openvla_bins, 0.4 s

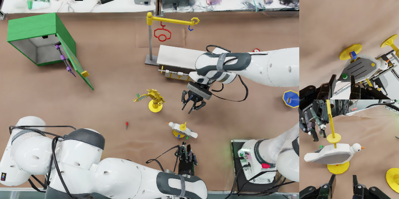R 200 54 972, -39 81 44, -85 -51 17, 32. L 194 240 939, 16 -65 74, -79 -53 -30, 28. Camera 1051, -2 -32 -95

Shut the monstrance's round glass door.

108 93 124 114 122 141 96 128 128 128 127 128 128 83
